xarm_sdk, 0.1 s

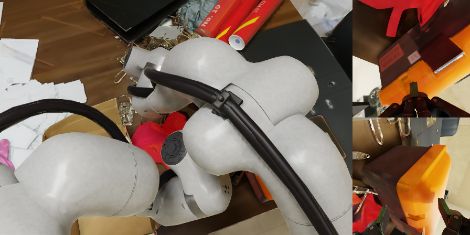R 520 -330 154, -35 -76 -54, 0 -58 81, 87. L 301 -298 187, 0 -62 -79, 87 -40 30, 0. Camera 73 -13 1049, 44 -15 -89, -33 -94 0
right.set_servo_cartesian([520.3, -329.9, 153.7, 123.7, 11.8, -17.0])
right.set_gripper_position(845)
left.set_servo_cartesian([300.9, -298.3, 186.9, 158.9, 32.3, 53.7])
left.set_gripper_position(1)

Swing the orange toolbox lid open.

right.set_servo_cartesian([521.2, -331.5, 154.5, 123.4, 11.3, -16.9])
right.set_gripper_position(850)
left.set_servo_cartesian([300.8, -298.2, 186.8, 158.9, 32.3, 53.7])
left.set_gripper_position(2)
